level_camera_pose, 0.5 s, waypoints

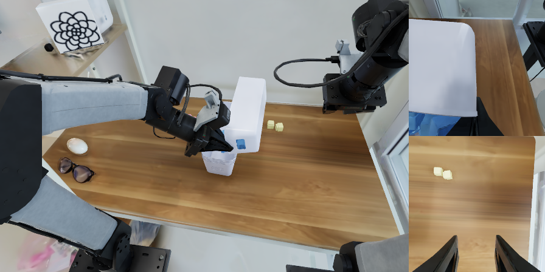R 271 354 399, 5 91 41, 99 0 -13, 40. L 25 411 351, 84 52 -12, -13 0 -99, 1. Camera 550, -5 73 69, 100 7 0
R568588350505591541599500487040 L506603338584552488487500401001

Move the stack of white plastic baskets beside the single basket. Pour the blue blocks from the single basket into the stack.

L506603337587548487486497401000
